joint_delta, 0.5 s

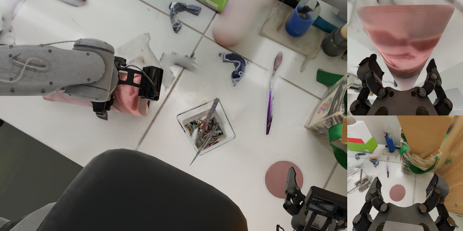R joints -128 -79 96 -135 -79 -6 16, 348 -239 164, 94 15 -30, 16 -99 0, 121. L joints 38 -35 -14 -111 41 -12 -74, 318 235 32, 8 3 -100, -93 -35 -9, 116. Camera 168 -11 1183, 14 8 -99, 48 -88 0

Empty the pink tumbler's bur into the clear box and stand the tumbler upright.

L488494522509499507510478
